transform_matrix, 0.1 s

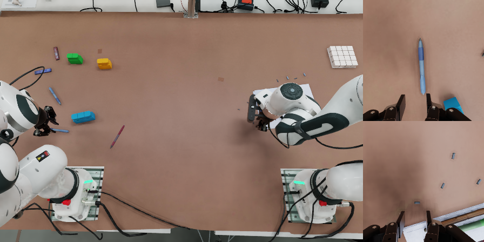R 295 -329 24, 1 -2 -100, 98 -18 1, 37. L 248 636 88, -5 -2 -100, 98 -17 -5, 36. Camera -38 56 1038, 32 0 -95, 0 -100 0
right matrix: 0.183 0.983 0.008 0.295 0.983 -0.183 -0.019 -0.329 -0.017 0.012 -1.000 0.024; gripper: 0.037
left matrix: 0.167 0.985 -0.051 0.248 0.986 -0.168 -0.017 0.636 -0.025 -0.048 -0.999 0.088; gripper: 0.036

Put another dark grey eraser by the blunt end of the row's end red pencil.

right matrix: 0.184 0.983 0.000 0.299 0.983 -0.184 0.001 -0.318 0.001 0.000 -1.000 0.016; gripper: 0.038
left matrix: 0.145 0.988 -0.052 0.254 0.989 -0.147 -0.028 0.635 -0.035 -0.048 -0.998 0.061
